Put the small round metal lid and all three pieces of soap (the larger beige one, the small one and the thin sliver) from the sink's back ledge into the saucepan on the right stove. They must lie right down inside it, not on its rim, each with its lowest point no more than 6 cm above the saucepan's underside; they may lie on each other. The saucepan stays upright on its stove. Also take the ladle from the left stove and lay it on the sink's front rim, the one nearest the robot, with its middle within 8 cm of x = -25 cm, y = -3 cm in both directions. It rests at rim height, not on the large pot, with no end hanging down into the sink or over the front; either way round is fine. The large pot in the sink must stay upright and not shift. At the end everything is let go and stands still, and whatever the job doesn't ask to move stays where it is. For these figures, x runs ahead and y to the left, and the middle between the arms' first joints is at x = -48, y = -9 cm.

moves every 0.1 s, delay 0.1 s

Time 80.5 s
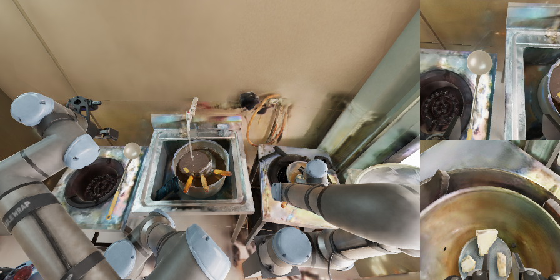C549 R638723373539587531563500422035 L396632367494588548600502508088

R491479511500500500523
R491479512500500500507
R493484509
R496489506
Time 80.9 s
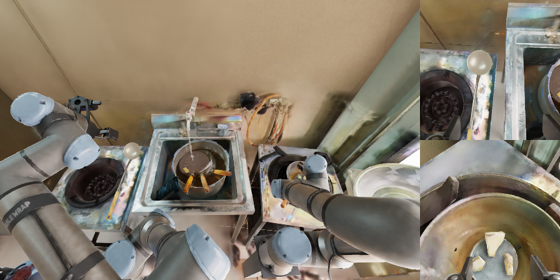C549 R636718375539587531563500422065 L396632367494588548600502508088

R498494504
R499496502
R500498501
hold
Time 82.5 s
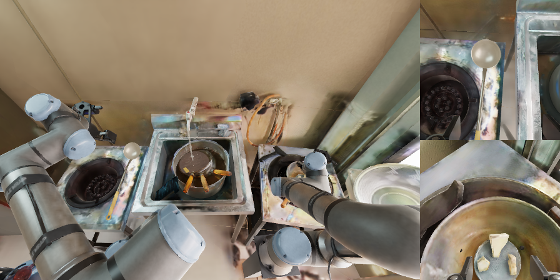C549 R635716376539587532563500422065 L382654378498594533600500505088

L469624538480504499500
L478601529484504500500
L482614527482504500500
L489619521482505501500
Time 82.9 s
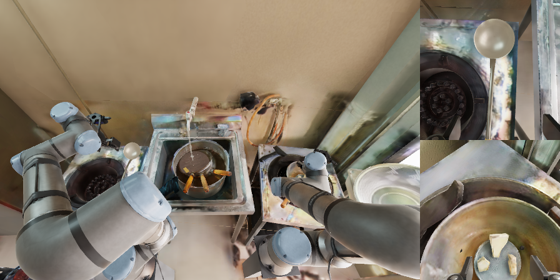C549 R635716376539587532563500422065 L376677386500598521600500503088

L493623517481505501500
L498614512483505501500
L500591507487504501500
L502561503491503501500
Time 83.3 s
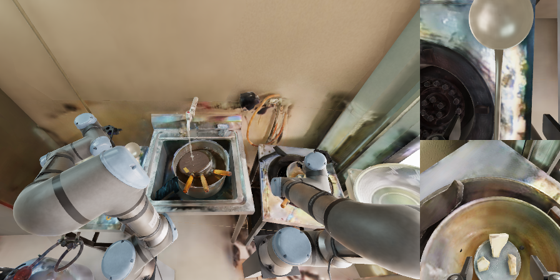C549 R635716376539587531563500422065 L373705390500600506600500499088

L502536501495502501500
L501519500497501500500
L501509500
L500505500
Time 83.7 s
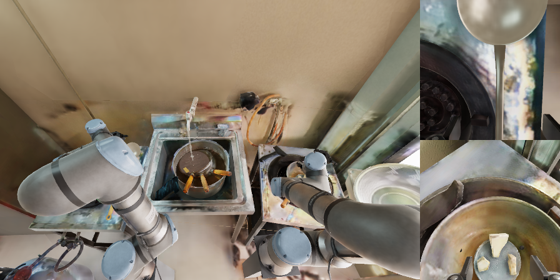C549 R635716376539587531563500422065 L374716391500600500600500497088

L500503500
hold
hold
hold
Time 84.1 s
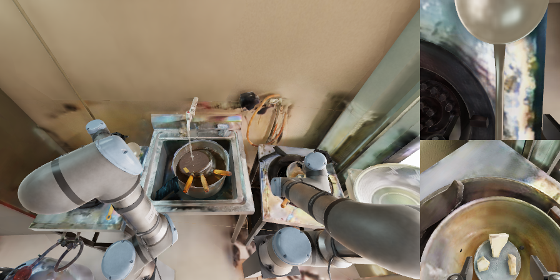C549 R635716376539587531563500422065 L374717391500600500600500497088

hold
hold
L500505500500500500460
L501511501500500500460
L501517501500501500460
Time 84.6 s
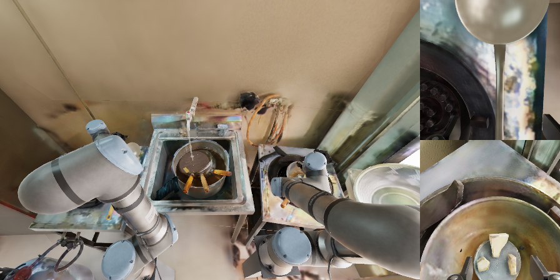C549 R635716376539587531563500422065 L373718391500600500600500497088

L502522500
L502524500500501500465
L502525500500501500479
L502521500500500500491
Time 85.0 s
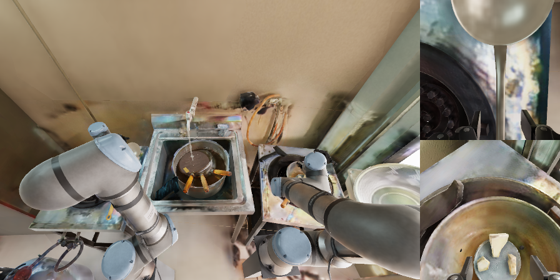C549 R635716376539587531563500422065 L374722391500600500600500496048

L502520500500500500491
L501520500
L501520499
L501521499
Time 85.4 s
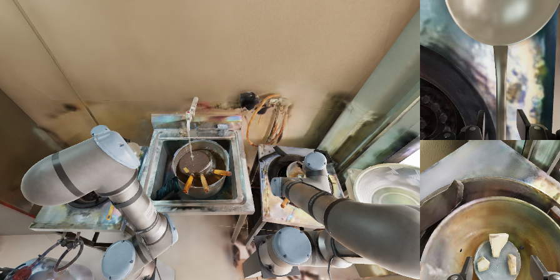C549 R635716376539587531563500422065 L374727392500600500600500496038

L501517499
L501512499
L501507499500500500462
L501504499500500500462
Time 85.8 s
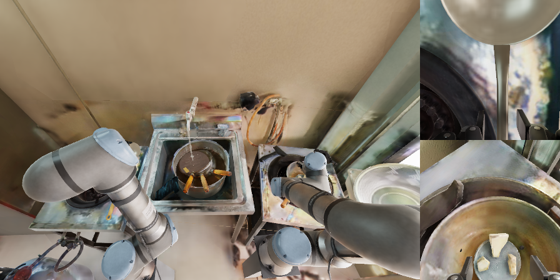C549 R635716376539587531563500422065 L374731392500600500600500496038

L501502499500500500462
hold
L500501499500500500476
L500500499500500500488
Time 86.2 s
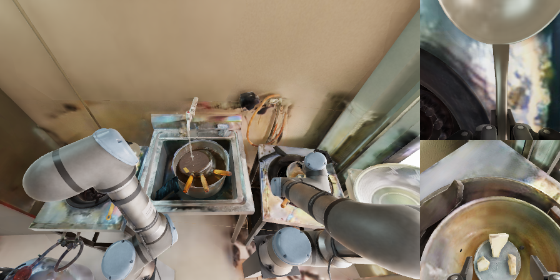C549 R635716376539587531563500422065 L374732391500600500600500496013

L500500499499500500488
L500500499499500500487
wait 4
L501495497
L501489495
L501483493
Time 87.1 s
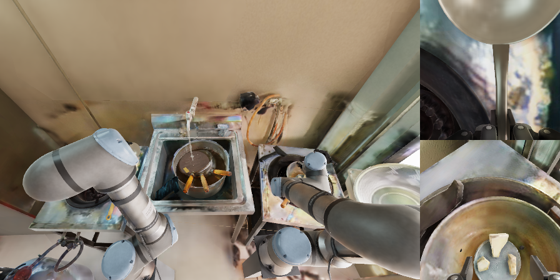C549 R635716376539587531563500422065 L374731391500600500600500496013

L500478493
L499476492
L499475491
L499475491
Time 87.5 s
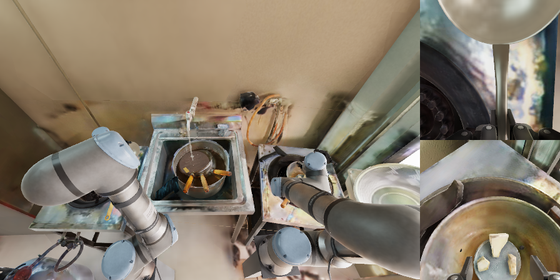C549 R635716376539587531563500422065 L375727389500600500600500496013

L499477492
L499478491
L499478489
L499478488
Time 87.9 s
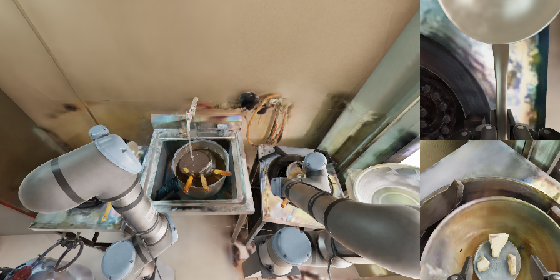C549 R635716376539587531563500422065 L375722387500600500600500496013

L500478486
L500478485
L500478484
L500479484
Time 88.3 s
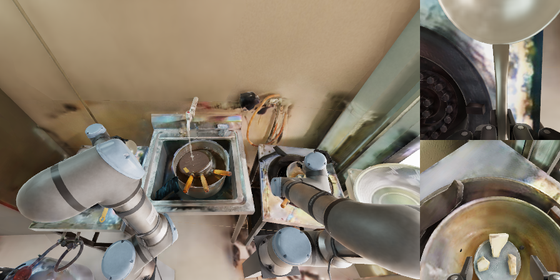C549 R635716376539587531563500422065 L375717384500600500600500496013

L500479485
L500484488
L500489492
L499493495
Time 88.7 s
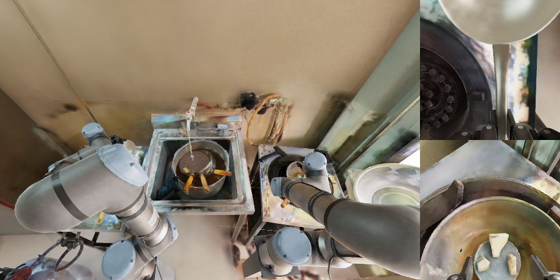C549 R635716376539587531563500422065 L375713381500600500600500496013

L499496497
L499497499
L499497499
L499498500
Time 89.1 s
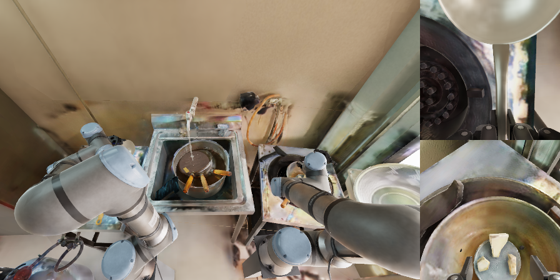C549 R635716376539587531563500422065 L375712380500600500600500496013

hold
hold
L505499502501502500490
L519498504500506500490
L542496506500513500490
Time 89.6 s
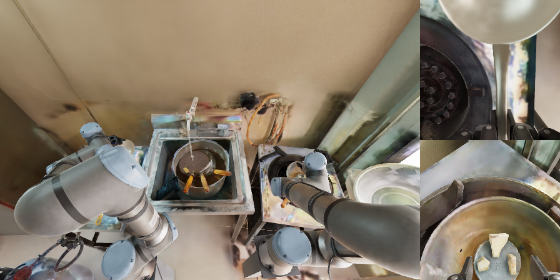C549 R635716376539587531563500422065 L375711380500600500600500495013

L570494507500521500490
L597492505500530499490
L621490499500538499490
L600492496500531499490
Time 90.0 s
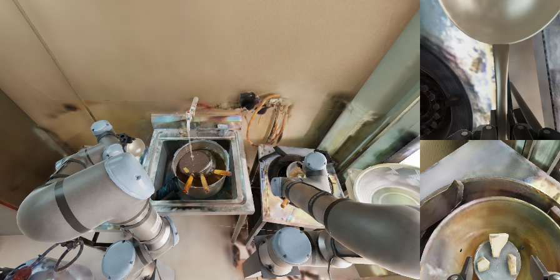C549 R635716376539587531563500422065 L389710382500600500598500480013

L614492487500536500490
L625491475500541500490
L602494477500533500490
L614493464500539500490
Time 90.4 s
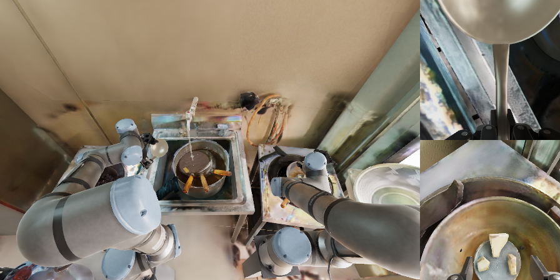C549 R635716376539587531563500422065 L421707381500600500585500448013

L621493449500543500490
L597494456500535500490
L603494442500540500490
L602494430499543500490
